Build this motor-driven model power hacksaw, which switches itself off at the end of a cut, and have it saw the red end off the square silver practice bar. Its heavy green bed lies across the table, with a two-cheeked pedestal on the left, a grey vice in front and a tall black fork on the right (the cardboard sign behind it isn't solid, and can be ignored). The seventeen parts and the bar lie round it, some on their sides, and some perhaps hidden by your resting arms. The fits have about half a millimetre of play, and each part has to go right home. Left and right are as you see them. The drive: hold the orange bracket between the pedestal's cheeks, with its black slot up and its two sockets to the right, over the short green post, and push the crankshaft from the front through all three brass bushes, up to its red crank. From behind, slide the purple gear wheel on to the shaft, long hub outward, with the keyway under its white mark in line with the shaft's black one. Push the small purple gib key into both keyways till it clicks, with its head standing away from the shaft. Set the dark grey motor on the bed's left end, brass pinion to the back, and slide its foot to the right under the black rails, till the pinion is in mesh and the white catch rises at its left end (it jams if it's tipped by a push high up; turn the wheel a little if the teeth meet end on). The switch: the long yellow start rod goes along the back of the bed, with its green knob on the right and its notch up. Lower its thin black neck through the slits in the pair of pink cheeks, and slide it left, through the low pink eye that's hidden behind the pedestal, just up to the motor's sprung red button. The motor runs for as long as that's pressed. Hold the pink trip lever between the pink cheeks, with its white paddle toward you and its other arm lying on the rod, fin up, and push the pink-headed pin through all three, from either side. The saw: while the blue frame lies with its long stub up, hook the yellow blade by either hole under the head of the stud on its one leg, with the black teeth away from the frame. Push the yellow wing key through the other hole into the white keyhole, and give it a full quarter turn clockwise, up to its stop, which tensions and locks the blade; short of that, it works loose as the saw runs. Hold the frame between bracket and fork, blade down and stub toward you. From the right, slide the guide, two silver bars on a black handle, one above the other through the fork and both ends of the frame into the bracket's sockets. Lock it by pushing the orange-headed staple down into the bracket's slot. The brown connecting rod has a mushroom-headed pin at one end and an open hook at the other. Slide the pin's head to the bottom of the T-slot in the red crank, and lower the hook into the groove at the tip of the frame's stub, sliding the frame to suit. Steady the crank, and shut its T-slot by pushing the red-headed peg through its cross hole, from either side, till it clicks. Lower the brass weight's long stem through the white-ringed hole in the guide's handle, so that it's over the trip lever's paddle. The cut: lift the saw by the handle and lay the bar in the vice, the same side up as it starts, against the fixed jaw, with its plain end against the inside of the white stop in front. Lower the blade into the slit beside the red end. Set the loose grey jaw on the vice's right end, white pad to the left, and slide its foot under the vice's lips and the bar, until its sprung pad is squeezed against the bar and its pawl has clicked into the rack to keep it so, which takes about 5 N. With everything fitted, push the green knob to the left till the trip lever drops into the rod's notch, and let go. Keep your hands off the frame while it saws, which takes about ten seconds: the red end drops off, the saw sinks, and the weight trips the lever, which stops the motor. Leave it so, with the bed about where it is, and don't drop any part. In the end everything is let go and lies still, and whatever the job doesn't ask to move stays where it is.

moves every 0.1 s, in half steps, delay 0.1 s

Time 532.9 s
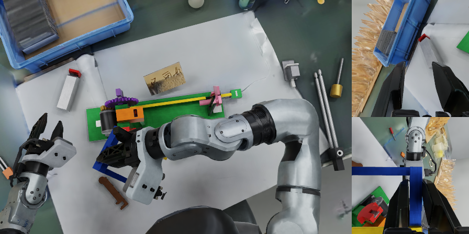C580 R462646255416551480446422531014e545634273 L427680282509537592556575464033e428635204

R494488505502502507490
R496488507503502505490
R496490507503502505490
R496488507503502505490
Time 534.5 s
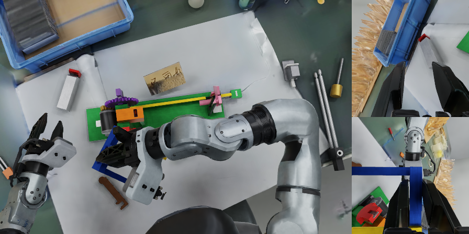C580 R462646255416550480446422531014e545635273 L427680282509537592556575464033e428635204

R487486517500510515490e500510500
R478478533499518525490e499522498
R471470552498528537490e499534496
R469460570499538548490e498544493
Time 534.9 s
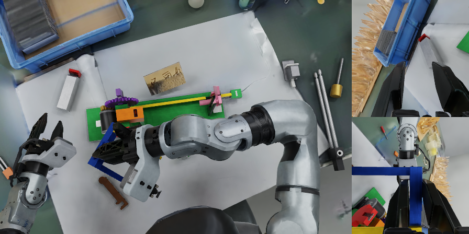C580 R459644258411542484455418536014e545637272 L427680282509537592556575464033e428635204

R476452589501548554490e498550491
R489444603504554559490e498556487
R506440610505560564490e499558483
R528438614506564564490e500558479
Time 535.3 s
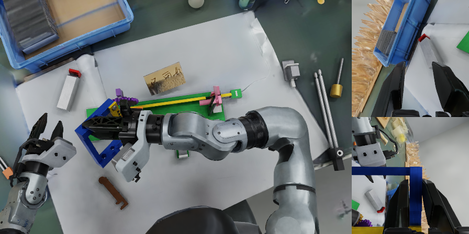C580 R455639272401513510492412546014e545647270 L427680282509537592556575464033e428635204

R548442614510568561490e501556475
R568448605513568558490e501552473
R582454592514566552490e502548471
R587462575516560544490e502542471
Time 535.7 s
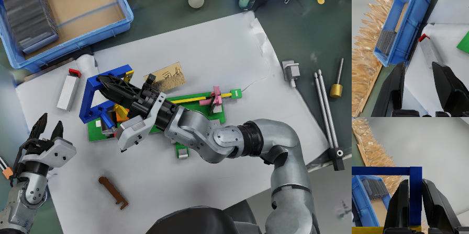C580 R463633292414481547540417539014e545657266 L427680282509537592556575464033e428635204

R581466557517552536490e501534475
R569472536515542527490e499524481
R547476518513528518490e499514487
R524480505509514511490e499506496
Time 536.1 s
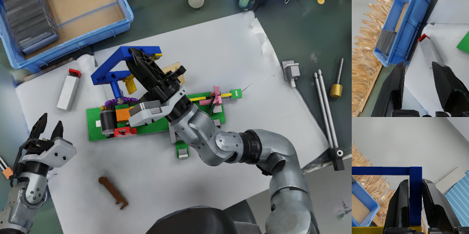C580 R476630303438464570564425518014e545663261 L427680282509537592556575464033e428635204

R510482495509504507490
R504486493507500504490
R502486492507500504490
R500486492507500504490
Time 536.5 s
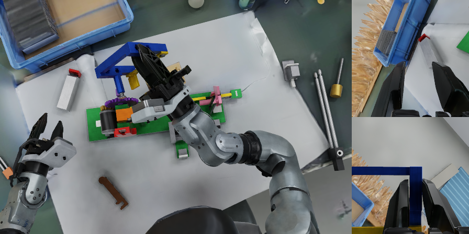C580 R477630303440462571565426516014e545663261 L427680282509537592556575464033e428635204

R500488492505500504490
R500486492505500504490
R500486492505500504490
R500486492505500504490
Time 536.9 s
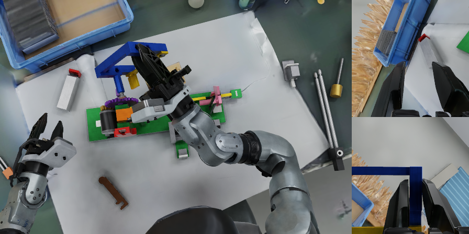C580 R478630304440462571566426516014e545664261 L427680282509537592556575464033e428635204

R501486490507498504490
R501486490508498502490
R501484490508498502490
R500486492505500504490
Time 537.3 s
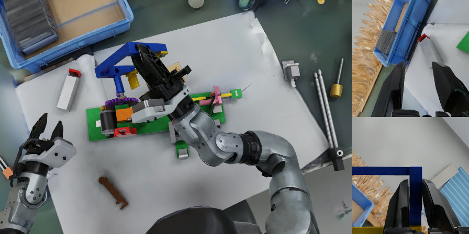C580 R477630304440462571566426516014e545664261 L427680282509537592556575464033e428635204

R500486492505500504490
R500486492505500504490
R500484492505500504490
R501484490507500504490
